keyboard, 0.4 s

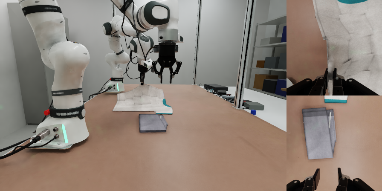R 108 94 758, 0 100 0, 100 0 -2, 40. L -9 174 1267, -5 91 42, -7 41 -91, 12. Camera 340, 0 21 98, 100 0 0

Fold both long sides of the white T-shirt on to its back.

R> x1 L> a1 f48 s11 i3 x12
